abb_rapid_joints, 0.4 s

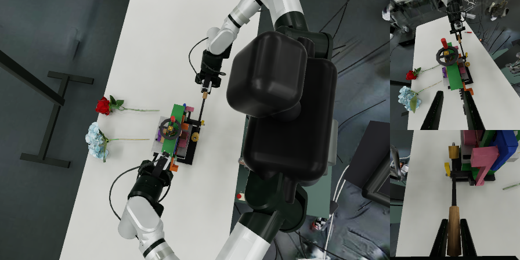R joints -35 -77 59 -105 77 -34 14, 241 -213 130, 1 57 -82, 100 -2 0, 20. L joints -62 88 -56 -104 -45 -54 3, 333 175 335, -5 -72 -70, -96 22 -17, 36. Camera 198 234 1250, 5 -22 -97, -98 -22 0
T_ROB_R: MoveAbsJ [-35.2,-76.7,59.0,-105.1,77.4,-33.6,14.3], vmax, fine, tool0;
T_ROB_R: g_MoveTo 20.0;
T_ROB_L: MoveAbsJ [-62.5,87.9,-55.9,-104.4,-45.4,-54.3,3.4], vmax, fine, tool0;
T_ROB_L: g_MoveTo 35.7;

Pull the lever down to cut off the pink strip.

T_ROB_R: MoveAbsJ [-41.0,-79.0,62.9,-112.3,91.4,-34.5,32.3], vmax, fine, tool0;
T_ROB_R: g_MoveTo 0.0;
T_ROB_L: g_MoveTo 36.0;
